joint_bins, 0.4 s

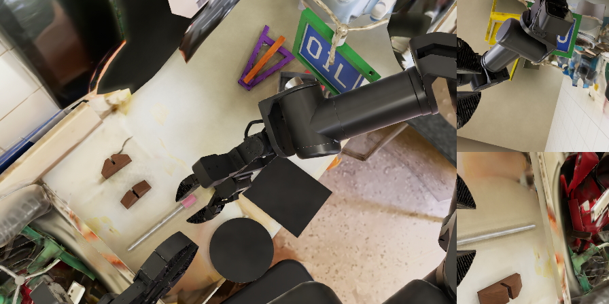R joints -79 -58 111 -117 -50 15 16, 356 -37 66, 9 71 -69, 100 -9 4, 42. L joints 23 29 5 -144 162 39 41, 248 12 375, 27 -96 8, 22 14 97, 19. Camera 146 6 1040, 25 -18 -95, -57 -82 0

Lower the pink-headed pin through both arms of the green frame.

152 133 82 143 164 159 184 96 128 128 128 128 128 128 128 48
